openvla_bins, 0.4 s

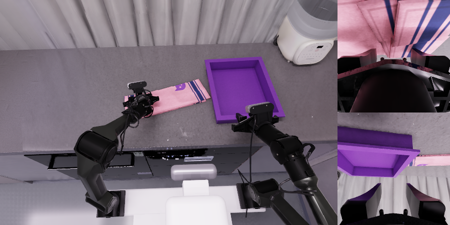R 288 10 733, -16 -40 90, -98 20 -9, 45. L -139 -64 944, -20 -19 96, -97 19 -16, 59. Camera 817, -2 -50 -87

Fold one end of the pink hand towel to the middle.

128 128 128 128 128 128 135 128 132 134 128 128 128 177
